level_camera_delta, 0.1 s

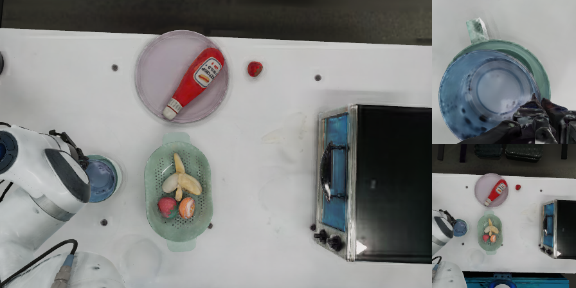R -312 939 -5, -1 100 -3, -36 2 93, 4. Camera 1058, 3 100 4, 100 -3 0

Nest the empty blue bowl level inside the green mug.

R499510500500500500497
